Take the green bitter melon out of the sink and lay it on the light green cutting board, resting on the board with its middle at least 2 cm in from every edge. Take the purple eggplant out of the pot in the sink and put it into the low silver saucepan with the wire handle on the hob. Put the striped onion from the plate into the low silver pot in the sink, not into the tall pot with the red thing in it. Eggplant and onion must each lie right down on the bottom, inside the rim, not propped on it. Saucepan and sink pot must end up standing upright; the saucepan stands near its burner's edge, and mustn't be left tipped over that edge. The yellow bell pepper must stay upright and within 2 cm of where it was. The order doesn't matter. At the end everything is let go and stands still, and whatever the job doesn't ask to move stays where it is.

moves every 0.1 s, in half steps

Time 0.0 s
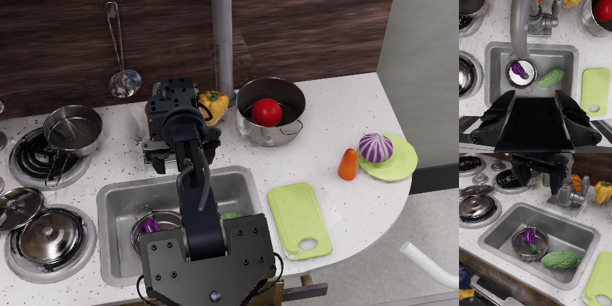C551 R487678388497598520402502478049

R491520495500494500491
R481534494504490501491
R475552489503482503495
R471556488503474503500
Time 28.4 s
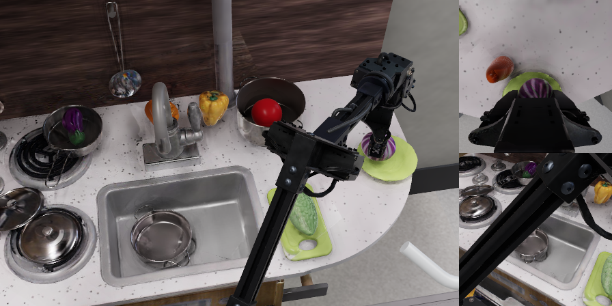C551 R562707421502600505471505405043

R498502499500500500460
hold
R500482500
R498462499
R499442502
R500426503
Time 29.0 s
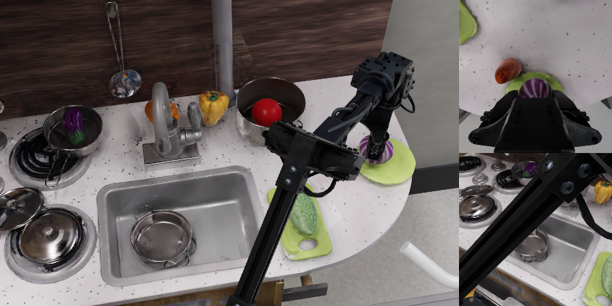C551 R560706419499600500471499404043

R491420498
R480414493507500495490
R462426480505500497490
R449440474
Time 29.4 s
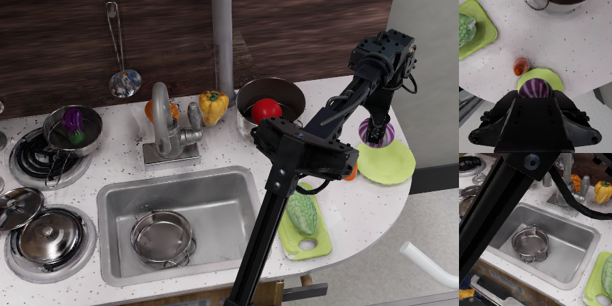C551 R558694417500600502471502404043

R443456471505502497490
R437462474507500495490
R431474472505498497490
R434480472507500495490
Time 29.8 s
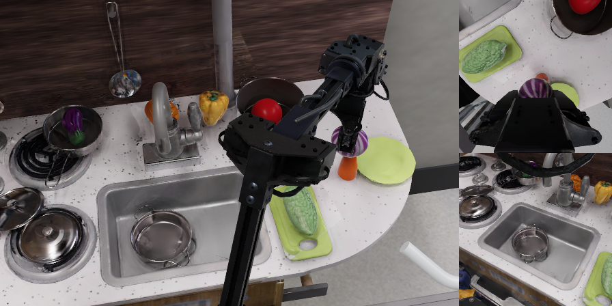C551 R545691409500600501470501405043

R434486472507500495490
R434488472505498497490
R434490472505498497490
R434492472507498495490
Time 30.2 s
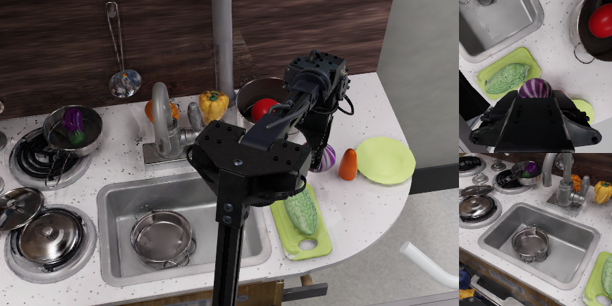C551 R533692403501600502469502405043

R434496472507498495490
R434498472505498497490
R436498473505498497490
R437500472505498497490
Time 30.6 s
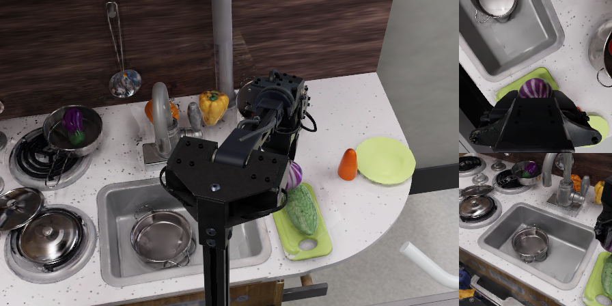C551 R520694396502600503469503405043

R437500472505498497490
R436500473505498497490
R434502475505496497490
R434504475507496498490
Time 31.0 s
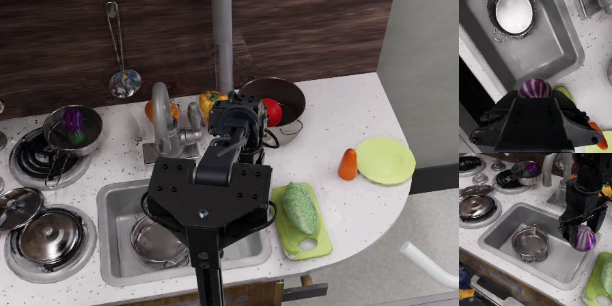C551 R510696391503600503469504405043

R433506473507498498490
R434504475507498498490
R432506478507496498490
R433508479507496498490
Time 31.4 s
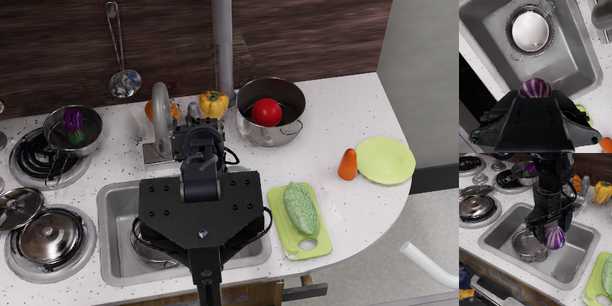C551 R496700384505600504468505405043

R431512482506496500490
R429514484506496500490
R432520496506494500490
R435528507503494500490
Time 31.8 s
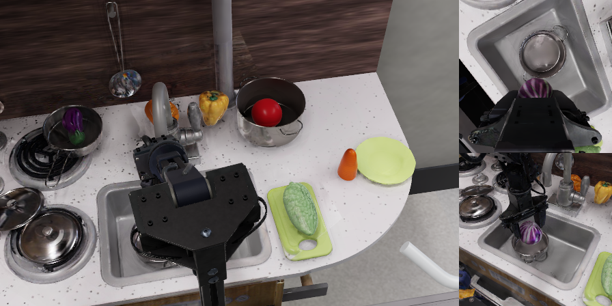C551 R483704382505600506469508405043

R450540520
R462548528
R477528523
R487524521
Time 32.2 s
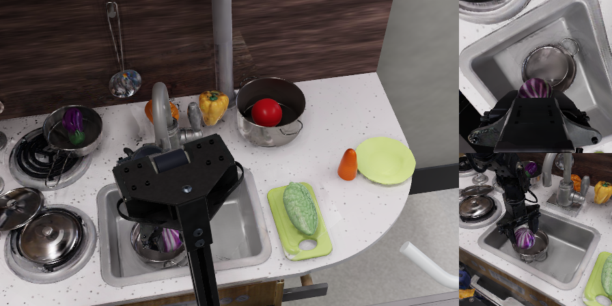C551 R479713383506600503470505405043

R490526526507500501490
R492528525
R494520522
R494514522
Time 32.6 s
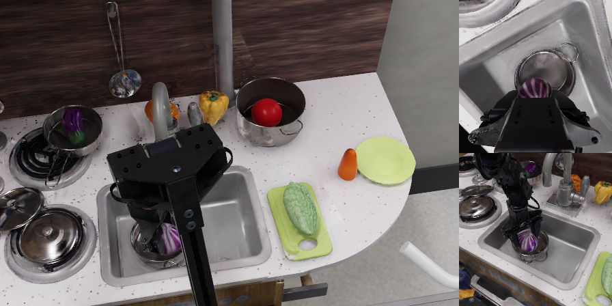C551 R478719386507600504470506405043

R493510520
R494508519
R496504517
R494504516
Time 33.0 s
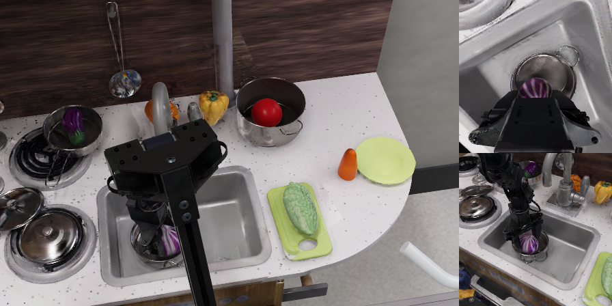C551 R478722387507600504470506405043

R493504518
R493504518
R494500516504500501514
R494494516506500502507
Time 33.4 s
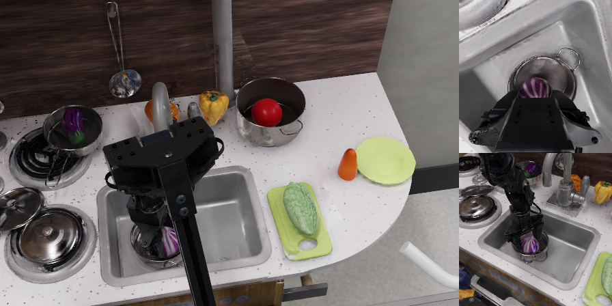C551 R477724388507600504471506405045

R494492513506500502506
R494492513
R494492513
R494492513
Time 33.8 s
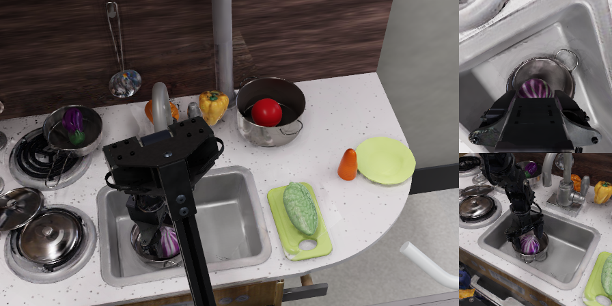C551 R477724388507600505471507405048

R495494509
R498494506
R499496504
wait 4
R500482497
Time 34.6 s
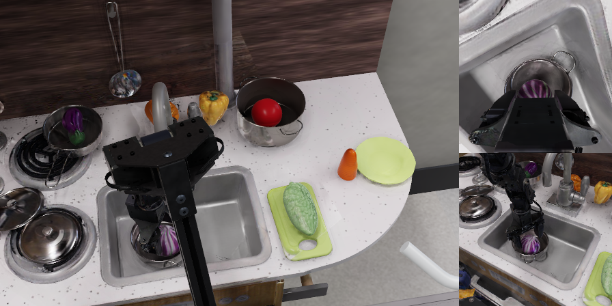C551 R477723389506600506471507405048

R497462497
R497446492
R499440483
R501442466
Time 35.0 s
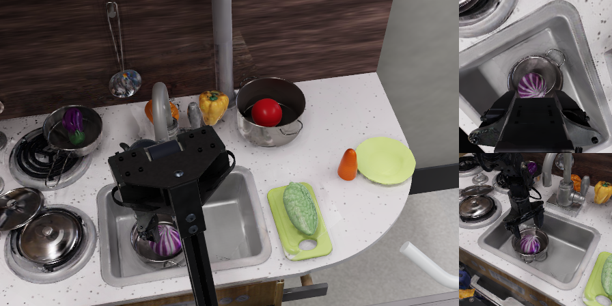C551 R477715389506599508470510405048

R502448449
R502456440
R503460442
R502476462
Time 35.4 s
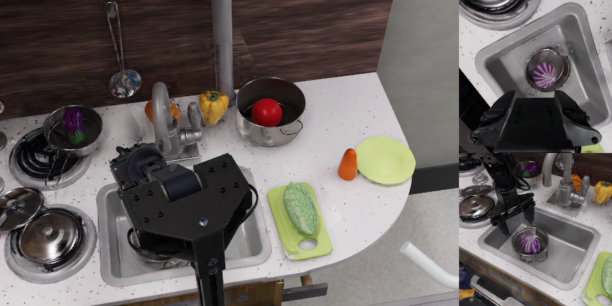C551 R477704381505599510470511405048

R501492480
R501502487
R502504489
R502504489
R502504489
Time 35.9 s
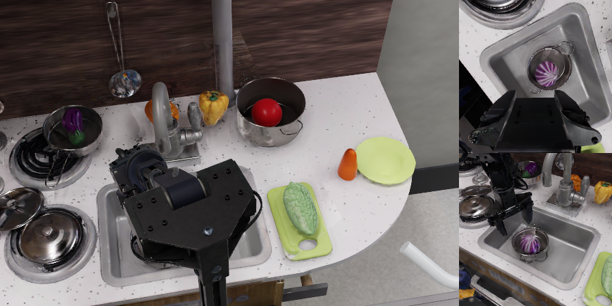C551 R477704380505599510470511405048

R502502491
R500500494
hold
hold
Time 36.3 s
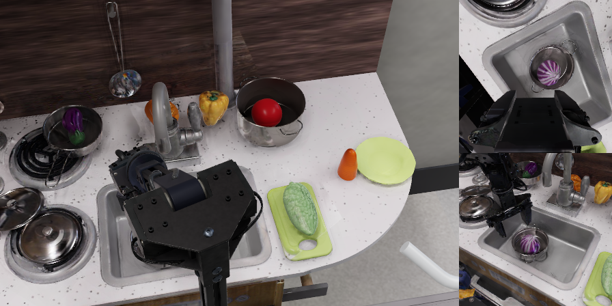C551 R477704379506599509471510405048

hold
hold
hold
hold
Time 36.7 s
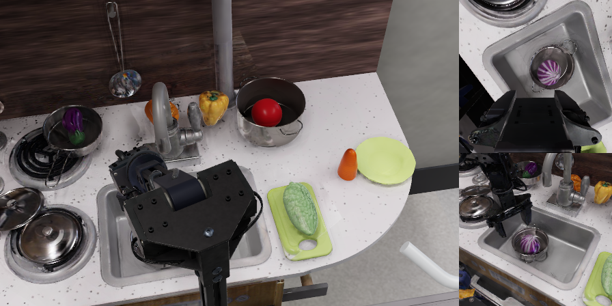C551 R477704379506599509471510405048

hold
hold
hold
hold
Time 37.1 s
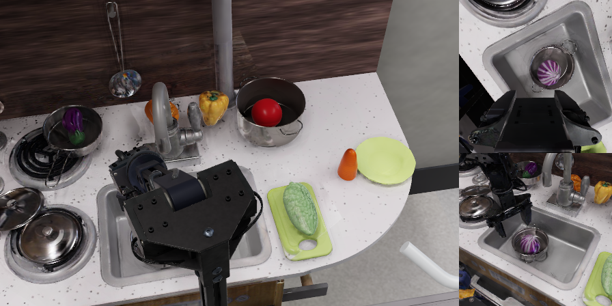C551 R477704379506599509471510405048

hold
hold
hold
hold
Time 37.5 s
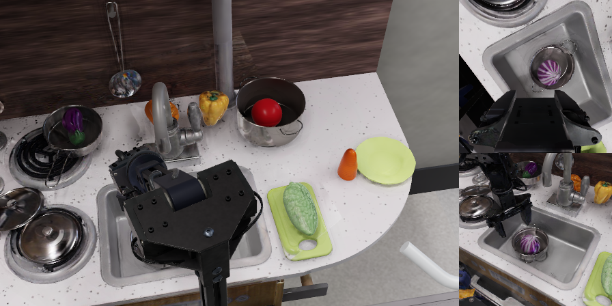C551 R477704379506599509471510405048

done
